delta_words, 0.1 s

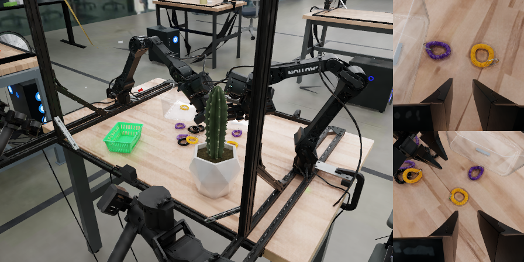R 165 540 1029, -15 82 55, 96 -1 28, 23. L 75 620 1152, 60 79 -11, -19 1 -98, 23. Camera 695, 0 50 87, 100 0 0

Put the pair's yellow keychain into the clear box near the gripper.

R tipaway 0 open 1 L right 5 down 10 near 14 tipright 1 open 1
